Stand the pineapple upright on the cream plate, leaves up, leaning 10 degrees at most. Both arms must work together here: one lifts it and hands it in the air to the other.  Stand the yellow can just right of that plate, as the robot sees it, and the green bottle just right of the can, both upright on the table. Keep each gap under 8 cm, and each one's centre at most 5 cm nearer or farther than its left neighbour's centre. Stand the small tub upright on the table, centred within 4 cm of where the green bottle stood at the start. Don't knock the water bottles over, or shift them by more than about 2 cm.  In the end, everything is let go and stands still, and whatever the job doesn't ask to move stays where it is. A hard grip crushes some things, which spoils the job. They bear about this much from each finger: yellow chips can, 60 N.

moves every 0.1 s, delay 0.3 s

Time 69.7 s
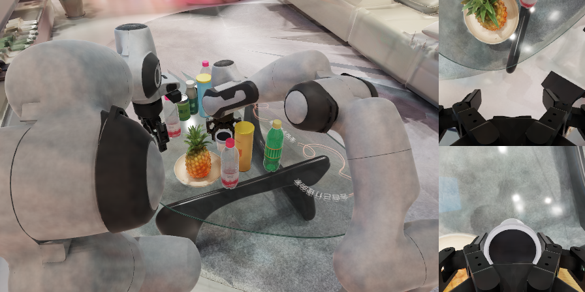C542 R499702480499600499600501504067e558594387 L450646414500600500558500419085e457554297

hold
hold
hold
hold
R500502501
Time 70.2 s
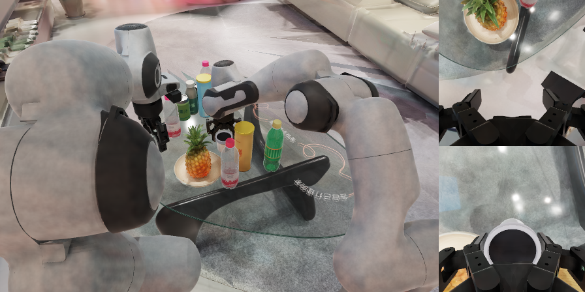C542 R499703480499600499600501504067e558594386 L450646414500600500558500419085e457554297

R500503501
R499506502
R498508503
R497510504
R497512505
R496514506
R495516507
R494516507
R493516508
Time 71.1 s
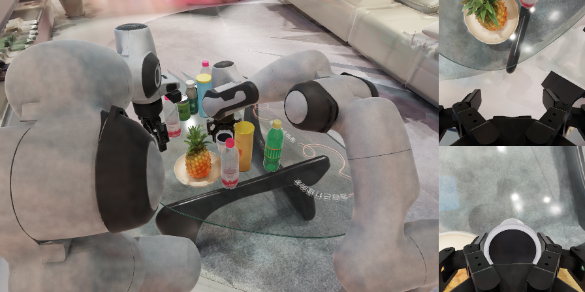C542 R500703479500600499600500504067e558594386 L450646414500600500558500419085e457554297

R493514509
R493512509
R494511509501500501518
R494510510501500501518
R494510510501500501518
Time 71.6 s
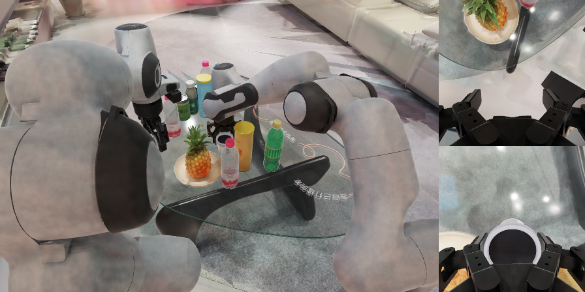C542 R500705479501600498600499504067e558595387 L450646414500600500558500419085e457554297

R494509509501500501514
R494508508
R496505506
R498502503
hold
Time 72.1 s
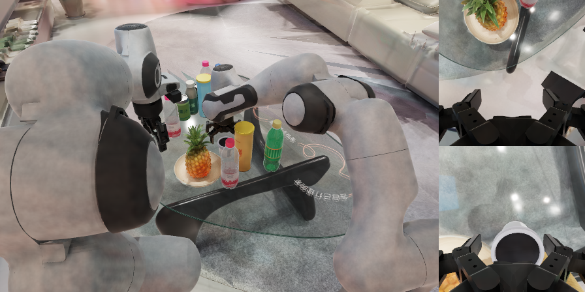C542 R499707480500600499600500504085e557596387 L450646414500600500558500419085e457554297

R501497499
R501497498
R501497498
R502498497
R502491497
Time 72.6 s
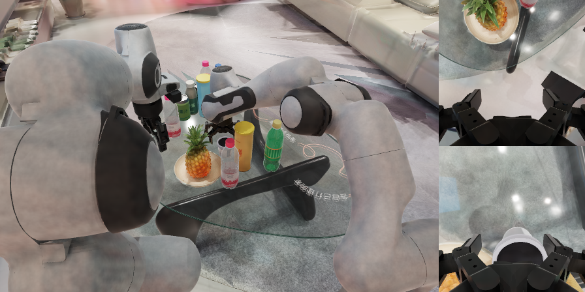C542 R498708482500600499600500504085e557598388 L450646414500600500558500419085e457554297

R502485497
R502472497
R502461496
R502450494
R502444493
R501447492
R501453491
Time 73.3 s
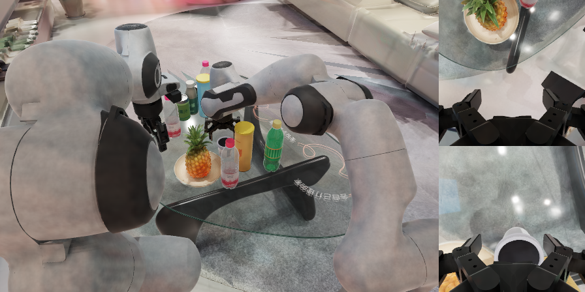C542 R498703483500600501600500504085e557597387 L450646414500600500558500419085e457554297

R501470490497500502500
R501484490497500502500
R501495490497500502500
R501500490496500502500
R501500490496500502500
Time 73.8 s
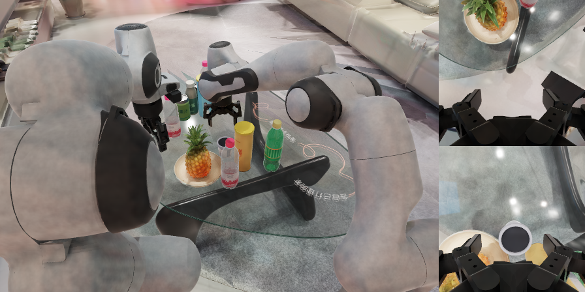C542 R498686484502600502600498504085e558590384 L450646414500600500558500419085e457554297

R501500490496500503500
R500500491497500503500
R501499493498500502500
R502499495
R501497496
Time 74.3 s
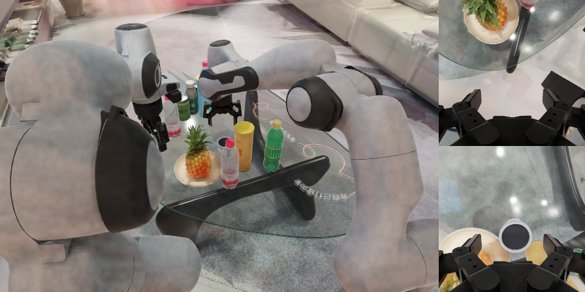C542 R498686483501600501600499505085e558589384 L450646414500600500558500419085e457554297

R500497497
R500497498
R500498500
hold
hold
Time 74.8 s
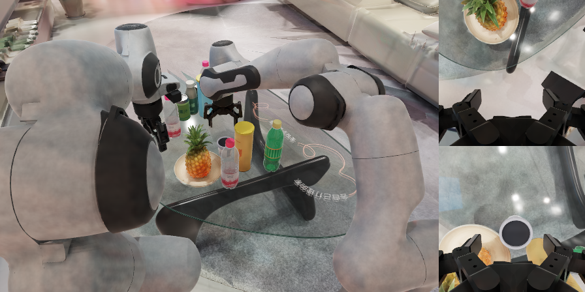C542 R499686481500600499600500504085e559589383 L450646414500600500558500419085e457554297

R500502502
R500502502
R500502502
R500501502
R500501502
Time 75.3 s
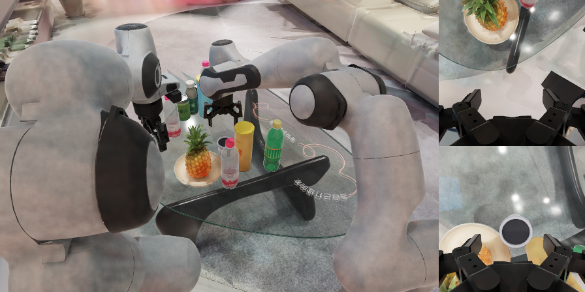C542 R499685481500600499600500505085e559588383 L450646414500600500558500419085e457554297

R500501502
R500501502
R500501502
R499501502
R499501502
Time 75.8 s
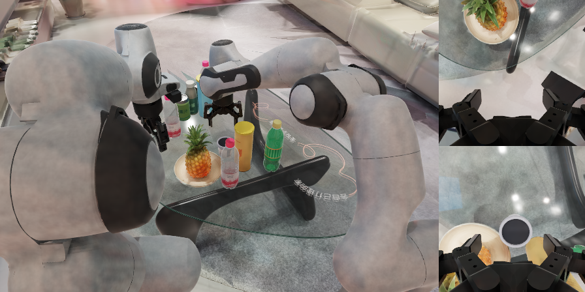C542 R499685481500600499600500505085e559588383 L450646414500600500558500419085e457554297

R499501501
R499501501
hold
hold
hold
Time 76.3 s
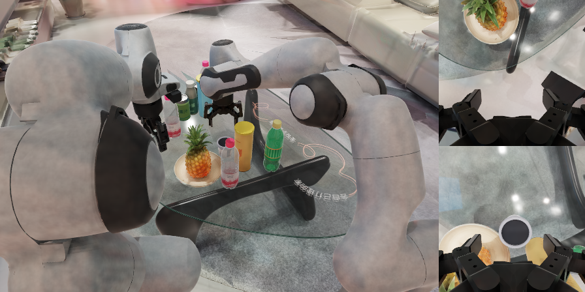C542 R499685481500600499600500505085e559588383 L450646414500600500558500419085e457554297

done
